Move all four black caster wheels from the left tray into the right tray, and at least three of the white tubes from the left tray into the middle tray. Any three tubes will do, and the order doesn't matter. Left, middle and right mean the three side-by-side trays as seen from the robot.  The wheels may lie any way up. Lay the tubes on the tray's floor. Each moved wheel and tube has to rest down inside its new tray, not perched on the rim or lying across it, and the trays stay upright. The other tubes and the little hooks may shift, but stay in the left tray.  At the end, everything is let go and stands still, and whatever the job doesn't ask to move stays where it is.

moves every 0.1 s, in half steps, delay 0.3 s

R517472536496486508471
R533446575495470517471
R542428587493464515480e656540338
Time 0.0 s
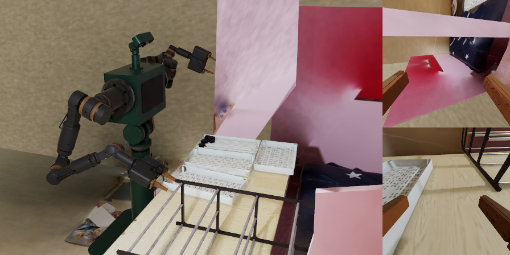C520 R482682590587537468464504407072e355692628 L537608815589535469468594514072e439613900

R543426584492466513491e708522338
R542426583490466514500
R545424584492466513500
R530448547495480504500e663462452
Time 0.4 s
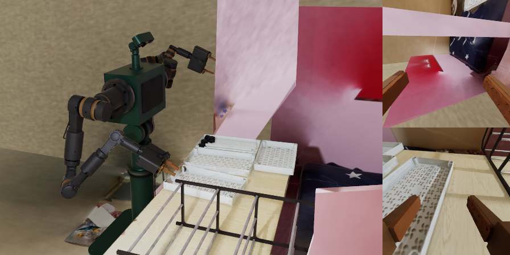C520 R488672604587547484483498402046e377697609 L537608815589535469468594514072e439613900

R512476510497496497500e541478466
R499502496
hold
hold
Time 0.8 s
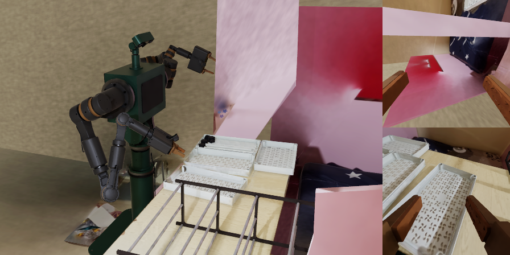C520 R494661617585553498501494400044e419695594 L537608815589535469468594514072e439613900

hold
R507504508501498502500e504500501
R527508533499490504500e520498508
R549514565498482507500e542494517
R567518597498474507500e560490525
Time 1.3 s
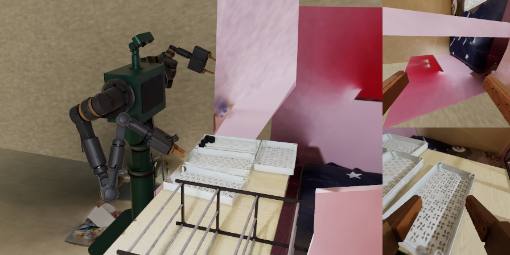C520 R494661617584554497501493400044e420694593 L537608815589535469468594514072e439613900

R578522627498466511500e576484534
R582524651497460514500e596472542
R580520671497456514500e605462550
R570520683493456517500e609450556
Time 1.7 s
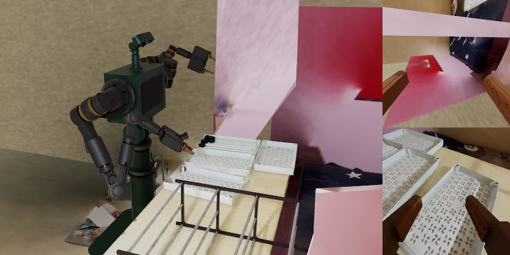C520 R505665634581558510517493402044e430692597 L537608815589535469468594514072e439613900

R556516690492456518500e612436564
R542514687490456519500e605428567
R527516677488458519500e595420570
R516514662487464517500e583414572
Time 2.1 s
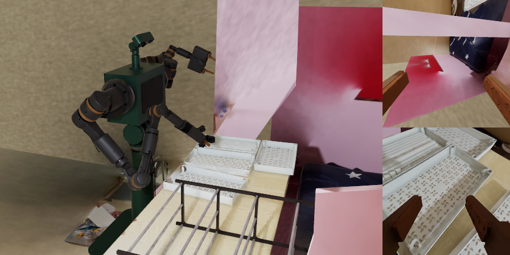C520 R519670666568567530545494411044e449685606 L537608815589535469468594514072e439613900

R505514645487470517500e570414571
R500514623486476515500e558416568
R496512601488482513500e544422563
R496510582490486512500e533430556
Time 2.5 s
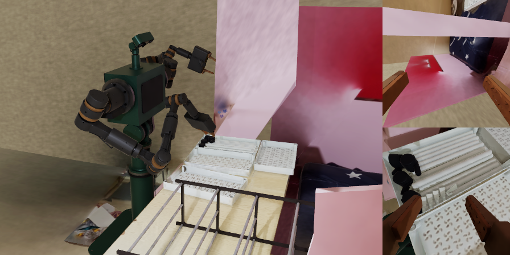C520 R525674708544579543573497431044e470667622 L537608815589535469468594514072e439613900

R497506563491490510500e523442547
R500504540493496505500e515458535
R500502523496498501500e507476521
R501502508e503490509
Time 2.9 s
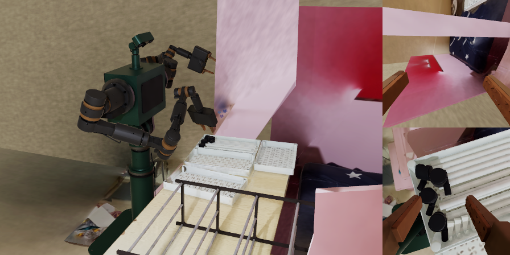C520 R524677729529586541581501441044e479652635 L537608815589535469468594514072e439613900

hold
hold
hold
hold
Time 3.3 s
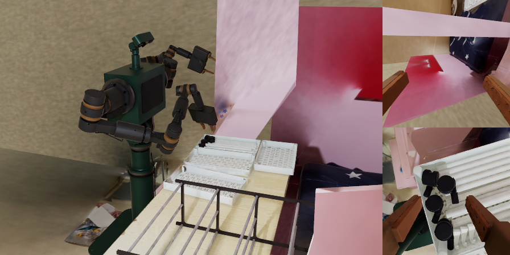C520 R524677733527588540582500443044e481647638 L537608815589535469468594514072e439613900

R502512499506498494500
R503522501514494485500
R500526500514494485500
R500526500514494485500e473556467
R503528501515494482500e471556460
R500526500514496486500
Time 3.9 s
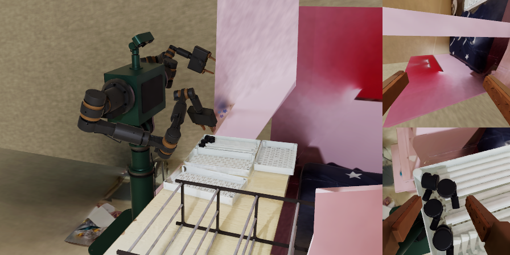C520 R525679734532583546584498445044e479652635 L537608815589535469468594514072e439613900

R503524503506498494500
R510522509e504492494
R511520513e512482498
R512520510
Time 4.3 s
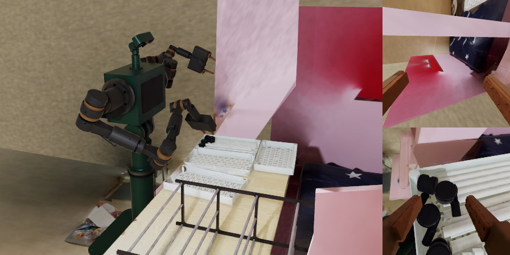C520 R525683735539574555585494448044e474661628 L537608815589535469468594514072e439613900

R510520511
R508518512
R507518514e508488506
R509518514e510484505
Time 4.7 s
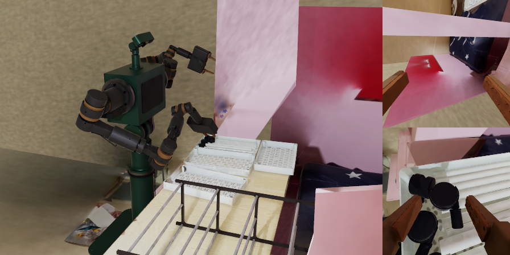C520 R528688737540573555585493448044e475660628 L537608815589535469468594514072e439613900

R508508506500500500479
R500502500500500500479
R500500500500500500487
R500500500500500500488
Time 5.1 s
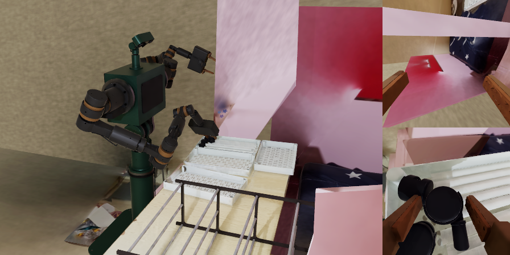C520 R529692739540573555585493448040e476659629 L537608815589535469468594514072e439613900

R500500500500500500488
R500476500
R500450500
R507424472
R512410445
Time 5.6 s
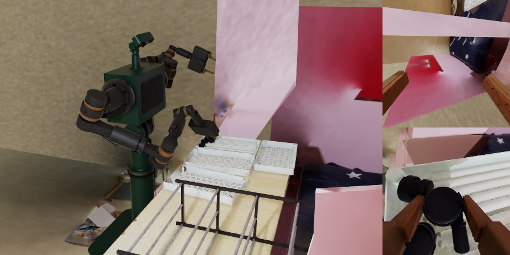C520 R529691739539574555585493448036e476658629 L537608815589535469468594514072e439613900

R512442462
R505482490
hold
hold
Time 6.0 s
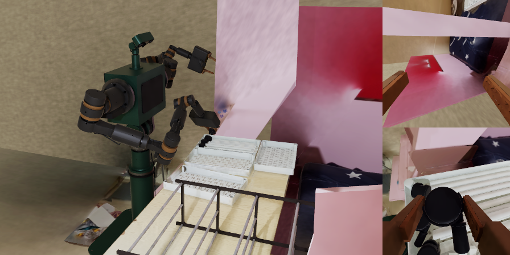C520 R531677733539573555585494448036e480652625 L537608815589535469468594514072e439613900

hold
R508504482500506500490e499502492
R530512436499518503490e493508462
R555520374499534504490e484516427
R571526313499548504490e472522393
R569530267499558504490e456522371
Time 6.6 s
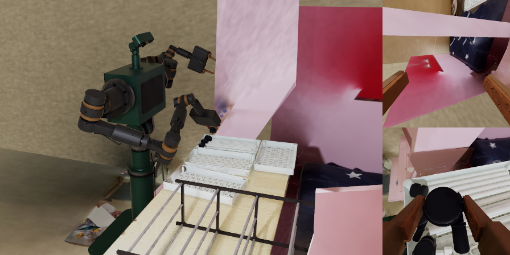C520 R532676730541574554584493446036e479651621 L537608815589535469468594514072e439613900

R557528237499566504490e439520360
R534524222498570501490e425516361
R511516224497568499490e412510368
R491506244497562497490e409502384
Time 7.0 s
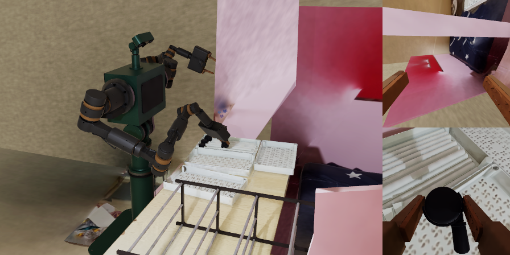C520 R546681688555575535558496418036e472655600 L537608815589535469468594514072e439613900

R477498283498554494490e415498405
R474496337499540496490e431496431
R480496403499524498490e458496460
R491496463499510498490e484498485
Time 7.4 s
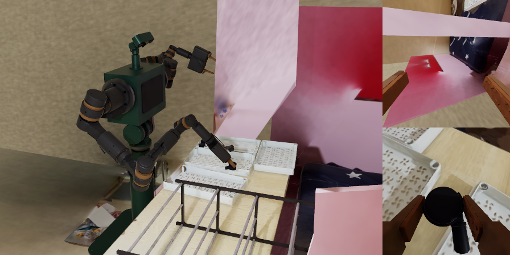C520 R548684633566575504513494401036e456657575 L537608815589535469468594514072e439613900

R498500494
hold
hold
hold
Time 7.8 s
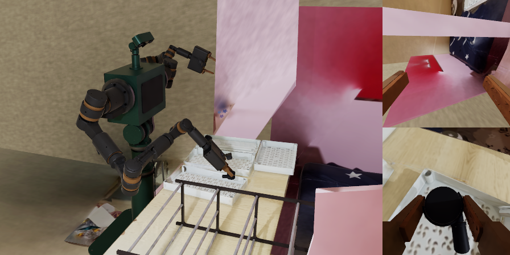C520 R545683615567573493497493400036e447656566 L537608815589535469468594514072e439613900

R500512500
R500524500
R497526499
R497526499e486536515
R500528500e484542521
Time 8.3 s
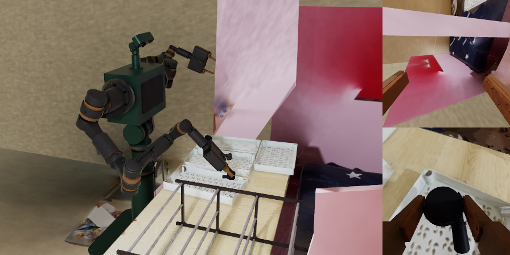C520 R545683616568573493497494400036e447657566 L537608815589535469468594514072e439613900

R499528503
R498526501
R500528500
R500518500498498501514
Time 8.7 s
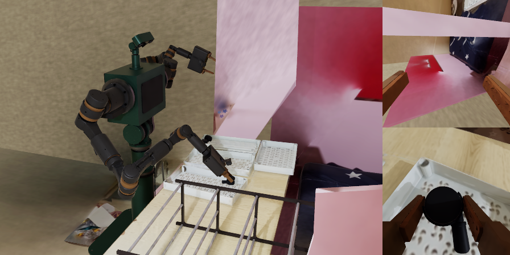C520 R545690615568573493497494400036e444663569 L537608815589535469468594514072e439613900

R498506501498498501508
Re498508505
Re498508505
hold
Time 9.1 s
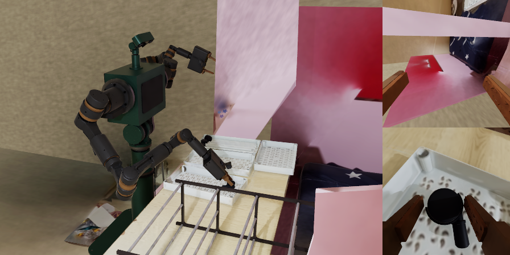C520 R545694616568573494497494400044e443665569 L537608815589535469468594514072e439613900

hold
hold
R500470500
R500440500
